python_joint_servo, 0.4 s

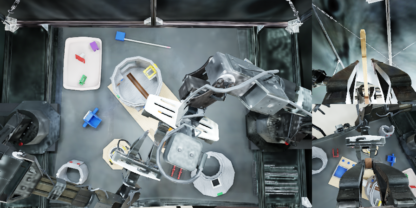R joints -14 7 -28 40 91 -76, -33 -15 384, -56 38 -74, 39 90 17, 11. L joints -31 25 8 88 97 66, -25 8 253, 91 -40 6, 39 90 18, 22. Camera 7 6 846, 10 -2 -99, 0 -100 2
right.servo_j([-0.243, 0.124, -0.481, 0.699, 1.589, -1.326])
right.gripper.move(0.011)
left.servo_j([-0.541, 0.444, 0.138, 1.543, 1.700, 1.153])
left.gripper.move(0.022)

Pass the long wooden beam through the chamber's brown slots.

right.gripper.move(0.000)
left.servo_j([-0.576, 0.451, 0.127, 1.523, 1.730, 1.154])
left.gripper.move(0.023)
